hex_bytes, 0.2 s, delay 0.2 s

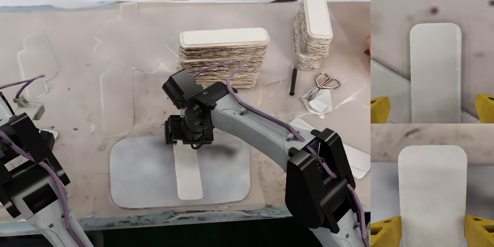R -2 698 513, -20 92 34, 98 16 13, 57. L -404 721 509, 0 93 36, 99 6 -16, 77. Camera 769, 0 78 63, 100 0 0

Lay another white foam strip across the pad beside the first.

7FC7FF7FC8008008007318067FD80680080080030E
